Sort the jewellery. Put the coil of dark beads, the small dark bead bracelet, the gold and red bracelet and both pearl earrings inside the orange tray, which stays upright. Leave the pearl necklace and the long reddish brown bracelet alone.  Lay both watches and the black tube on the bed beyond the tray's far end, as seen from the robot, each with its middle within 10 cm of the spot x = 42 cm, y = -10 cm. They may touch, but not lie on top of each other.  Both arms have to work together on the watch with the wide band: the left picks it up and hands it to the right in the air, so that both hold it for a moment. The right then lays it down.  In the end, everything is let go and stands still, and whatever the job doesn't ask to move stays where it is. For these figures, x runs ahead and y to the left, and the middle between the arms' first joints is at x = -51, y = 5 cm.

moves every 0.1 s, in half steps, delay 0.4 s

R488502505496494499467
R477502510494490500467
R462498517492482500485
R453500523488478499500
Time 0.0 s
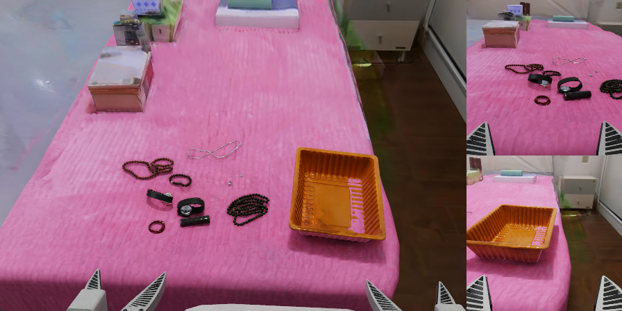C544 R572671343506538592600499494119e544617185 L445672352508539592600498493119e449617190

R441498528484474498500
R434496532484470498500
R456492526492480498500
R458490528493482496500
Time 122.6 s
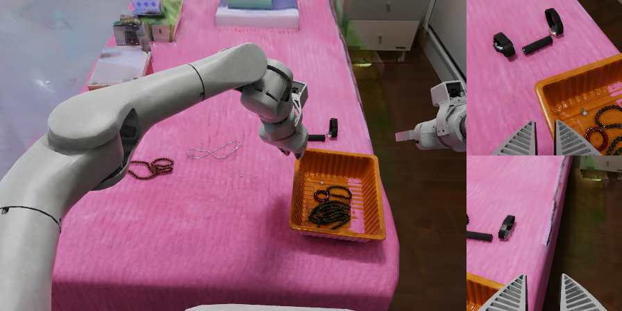C544 R601661436492570571599499512036e624601297 L530669432525587543586501449020e449571345

L427498504497502505500
L427500504497504505500
L437500502
L446510502496500501500
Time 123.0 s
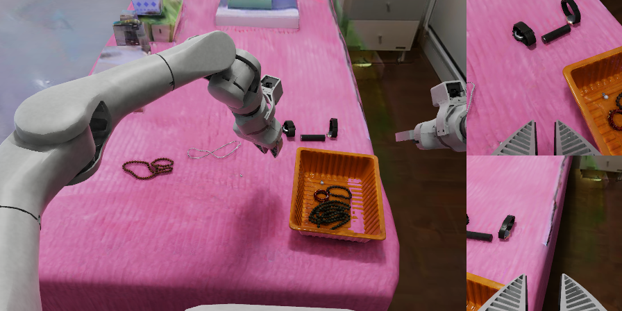C544 R601661436492570571599499512036e624601297 L516668432525589539585500447020e440568345

L454520502
L458520503498502501500
L473514499
L491518496
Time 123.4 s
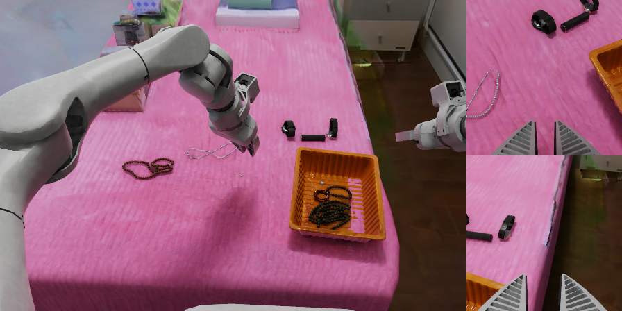C544 R601661436492570571599499512036e624601297 L503668433523590537584501445020e434567344

L499524498
L498526499498500501500e515502504
L500520500e518498503
L505504503
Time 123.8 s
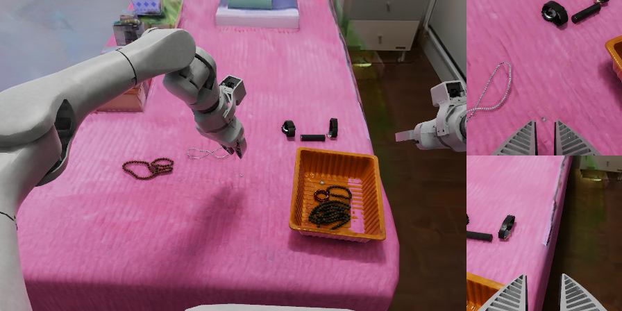C544 R601661436492570571599499512036e624601297 L497671434523590536583500445020e431567343

L506504502
L502508501
L502512501
L500514500
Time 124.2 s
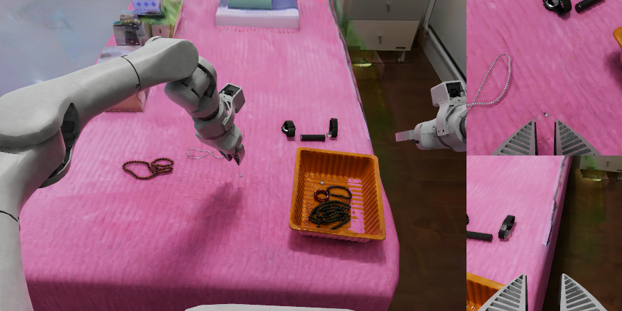C544 R601661436492570571599499512036e624601297 L496676434522591535583501445020e433568344

L500510500
L500506500
hold
hold
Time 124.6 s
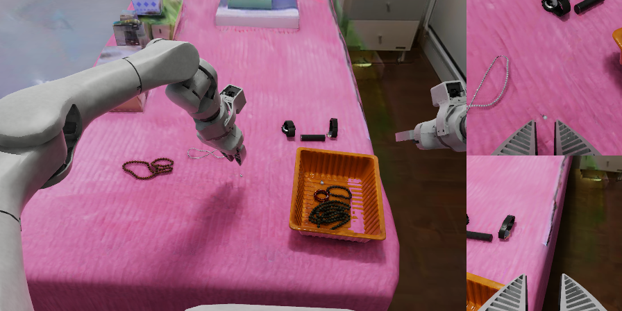C544 R601661436492570571599499512036e624601297 L497677435523591535583501445020e433569344

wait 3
L499506502
L501510502
L503514503
L505518505
L506524508
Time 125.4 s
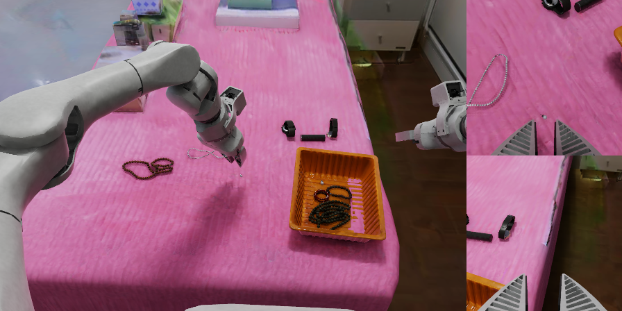C544 R601661436492570571599499512036e624601297 L497678435523591535583500445020e434570344

L508528508
L509528506
L509528506
L506526508e532512504
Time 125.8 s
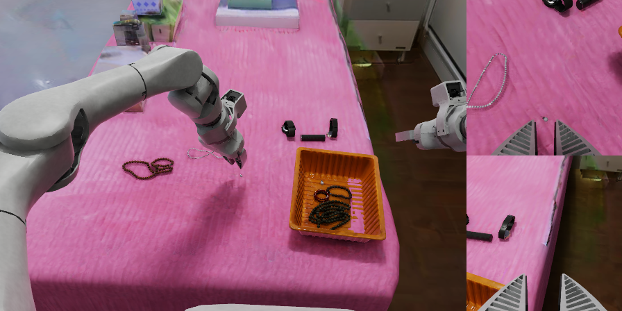C544 R601661436492570571599499512036e624601297 L497681436523591535583501445020e436571345

L507526506e530512504
L512514509
L511514507
L503512503
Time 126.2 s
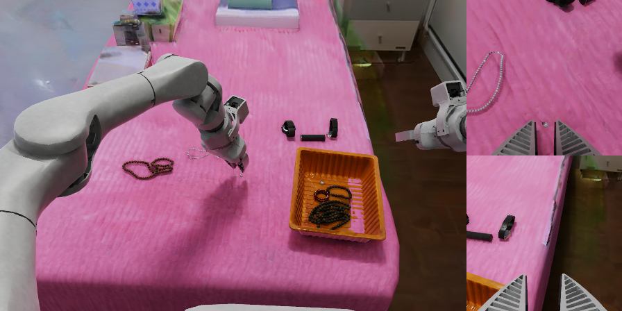C544 R601661436492570571599499512036e624601297 L498687438522591535583501445020e440574346

L504510501
L503510503
L501508502
L502508501
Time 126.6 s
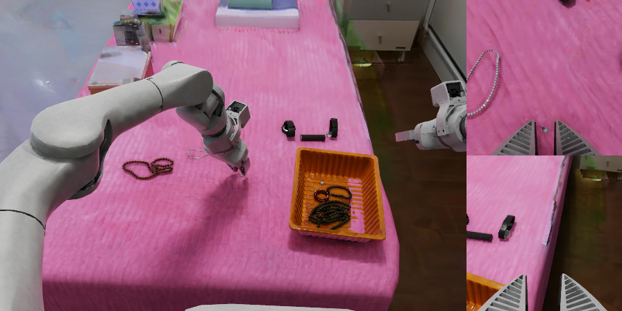C544 R601661436492570571599499512036e624601297 L500691439523591535583500445020e444576346

L502510501
L502510501
L500506500
L500504500
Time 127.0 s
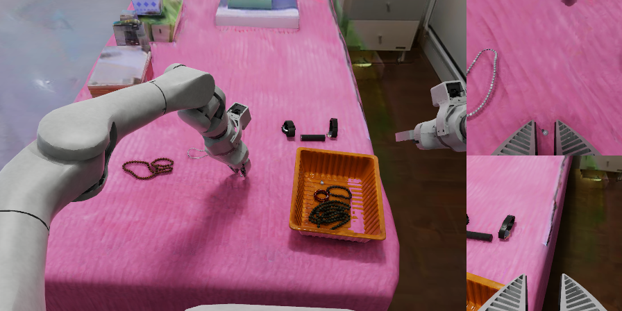C544 R601661436492570571599499512036e624601297 L500693440523591535583500445020e446577346

L500504500
L500504500
L500504500
hold
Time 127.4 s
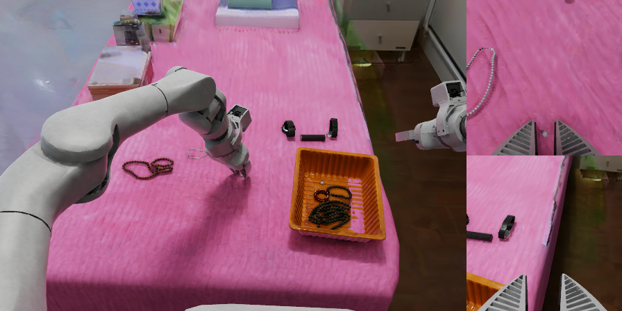C544 R601661436492570571599499512036e624601297 L500694440523591535583500445020e446578346

hold
hold
hold
L501502498498500501495e511500499
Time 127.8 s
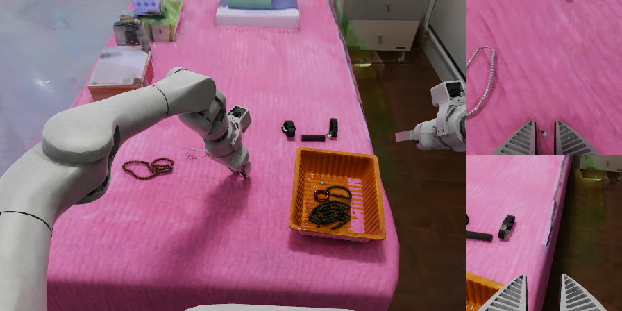C544 R601661436492570571599499512036e624601297 L500695440523591535583500445020e447578346

L501504498498500501495e511500499
L501504496500500500494
L503502495500500500494
L501504496498500499495
L501502498498500499495
L499502496500500500495
L499502496500500500495
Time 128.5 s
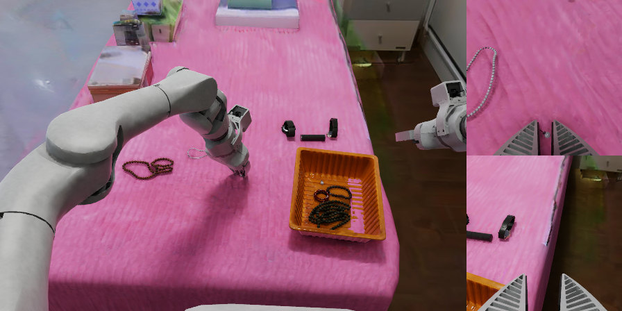C544 R601661436492570571599499512036e624601297 L500695440522591535583501445014e448578346

L499502496
L501502496
L501502496498500499507
L499502496
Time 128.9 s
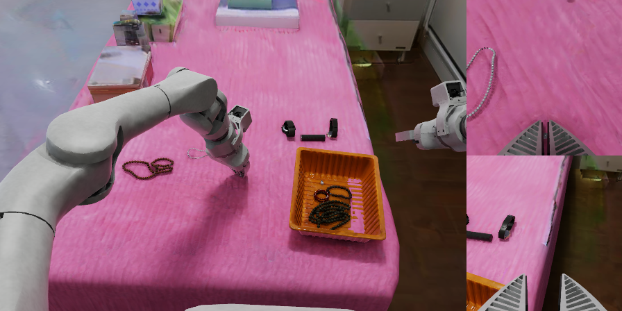C544 R601661436492570571599499512036e624601297 L500695440522591535583501445005e448578346

L499502496
L499502496
L499502496
L499502496
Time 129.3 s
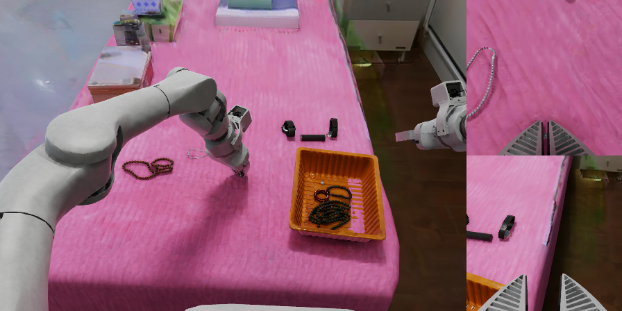C544 R601661436492570571599499512036e624601297 L500695440523591535583500445005e447578346

L499502496
L499502496
L499502496
L499490498
L499478498
L501460498
L505446503
L505432505505500497500
L507422506505500495500
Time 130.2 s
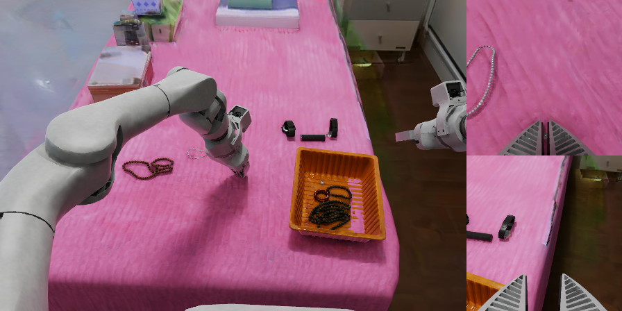C544 R601661436492570571599499512036e624601297 L500695440522591534583501445005e447578346

L520416501505500495500
L538412497507500496500
L556434490507500496500e480488497
L563456488507500496500e488502499
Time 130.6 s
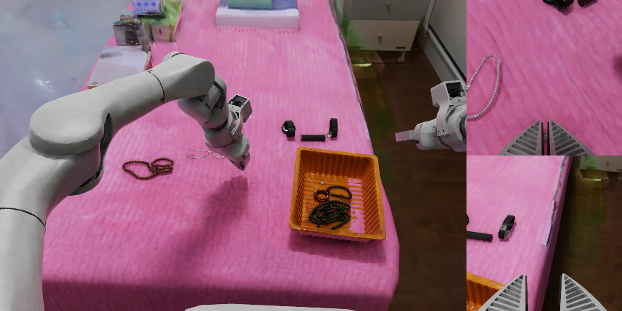C544 R601661436492570571599499512036e624601297 L500687439522591534583501444005e444573346

L557484478503502495500
L565488482506502493500
L572490484508500494500
L569496483505500495500
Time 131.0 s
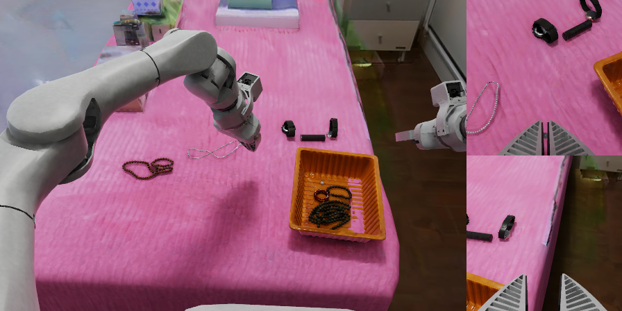C544 R601661436492570571599499512036e624601297 L508670438525589539584501445005e440568345

L573496482506500493500
L577496483508500494500
L571498481506500493500
L573498480506500493500
